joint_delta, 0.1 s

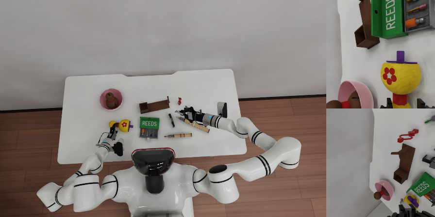R joints 22 46 -149 -103 7 -24 178, 338 -154 253, 41 74 -53, -67 -14 -73, 11. L joints 9 -86 141 105 22 -31 20, 313 249 66, 69 -13 -71, -70 13 -71, 50. Camera 42 -31 1300, 30 -2 -95, -6 -100 0

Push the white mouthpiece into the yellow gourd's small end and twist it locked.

R500500500500500500500489 L477476495452501515496499
